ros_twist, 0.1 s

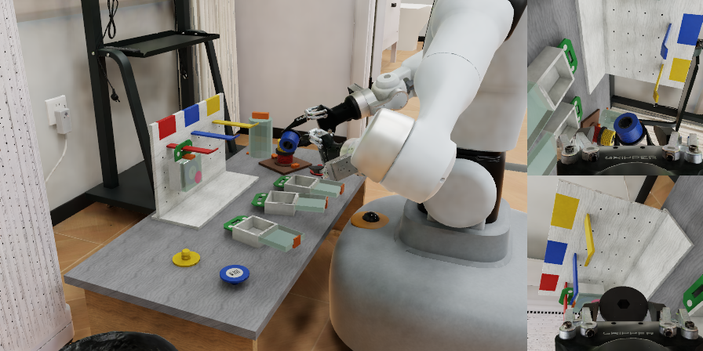R 440 -111 426, 75 53 -38, -20 -37 -91, 60. L 358 17 434, 76 -59 -28, 34 0 94, 73. Camera -23 1165 877, 36 -85 -38, -92 -39 0

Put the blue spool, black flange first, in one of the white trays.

right_twist: {linear: {x: -0.061, y: 0.126, z: -0.020}, angular: {x: 0.81, y: 0.28, z: -0.22}}
right_gripper: {position: 0.045}
left_twist: {linear: {x: 0.000, y: 0.000, z: 0.000}, angular: {x: 0.00, y: 0.00, z: 0.00}}
left_gripper: {position: 0.072}
